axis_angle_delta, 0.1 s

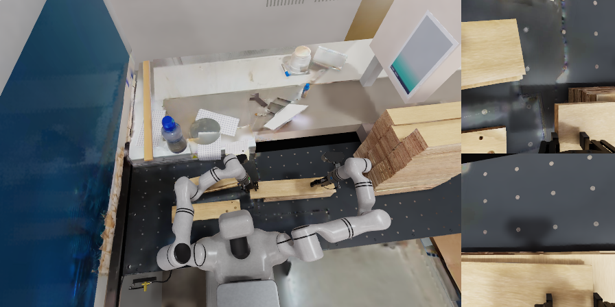R 294 -441 127, 14 19 -97, -2 -98 -19, 52. L 310 -102 124, -1 -29 -96, -3 -96 29, 33. Camera -109 29 1288, 49 -3 -87, -11 -99 -2

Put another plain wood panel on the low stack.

right position: 0.5 -2.6 0.3; rotation: 0.96 -0.06 0.27 0.8; gripper: 5.0
left position: 0.1 -4.2 0.4; rotation: -0.88 -0.12 -0.46 1.2; gripper: 3.1
